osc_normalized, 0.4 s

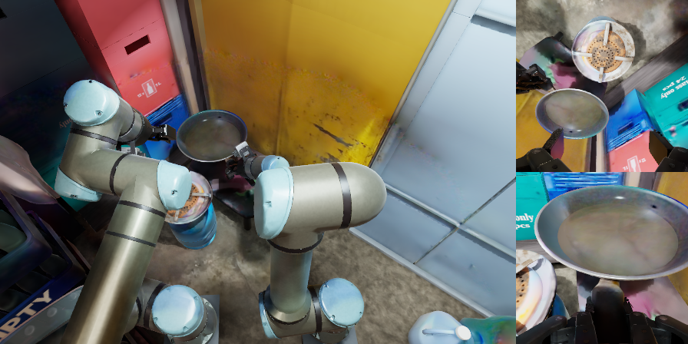R 507 72 428, 57 44 -70, 61 -80 0, 29. L 375 266 740, 49 -1 -87, 0 100 -1, 88. Camera -164 16 1366, 56 -3 -83, -5 -100 0

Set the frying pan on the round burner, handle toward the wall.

[0.006, 0.050, -0.001, -0.001, 0.000, 0.433, 1.00, 0.000, 0.000, 0.000, 0.000, 0.000, 0.000, -1.00]
